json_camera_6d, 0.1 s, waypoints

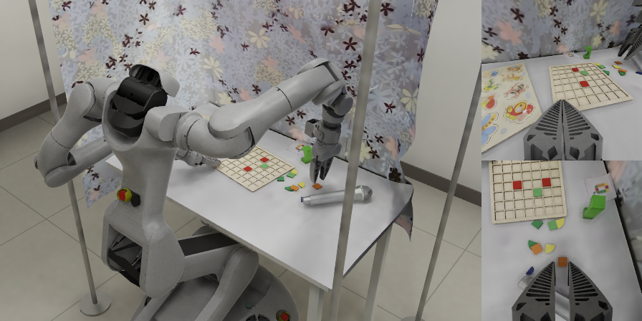R 273 61 2019, -8 76 65, 80 -33 49, 31. L -86 9 2138, 67 27 69, 53 48 -70, 0. Camera 1234, 0 -83 -56
{"right": {"position": [0.273, 0.061, 2.019], "rotation": [-0.589, -0.564, 0.579, 0.804, -0.333, 0.493], "gripper": 0.031}, "left": {"position": [-0.086, 0.009, 2.138], "rotation": [0.516, -0.837, -0.182, 0.529, 0.478, -0.701], "gripper": 0.000}}

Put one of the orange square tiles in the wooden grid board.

{"right": {"position": [0.278, 0.063, 2.018], "rotation": [-0.588, -0.566, 0.578, 0.805, -0.333, 0.491], "gripper": 0.033}, "left": {"position": [-0.086, 0.008, 2.139], "rotation": [0.516, -0.838, -0.176, 0.532, 0.475, -0.701], "gripper": 0.000}}
